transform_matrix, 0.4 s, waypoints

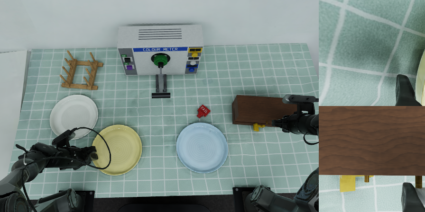R 253 -420 82, 34 -3 -94, -9 -100 0, 16. L 149 254 24, 14 -37 -92, 34 -85 40, 26. Camera 3 -5 858, 38 2 -92, 0 -100 -2
right matrix: 0.938 -0.085 0.336 0.253 -0.081 -0.996 -0.026 -0.420 0.337 -0.002 -0.941 0.082; gripper: 0.016
left matrix: 0.931 0.339 0.138 0.149 0.366 -0.853 -0.371 0.254 -0.008 0.396 -0.918 0.024; gripper: 0.026

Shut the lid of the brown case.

right matrix: 0.937 -0.083 0.340 0.249 -0.080 -0.997 -0.025 -0.420 0.341 -0.004 -0.940 0.068; gripper: 0.000
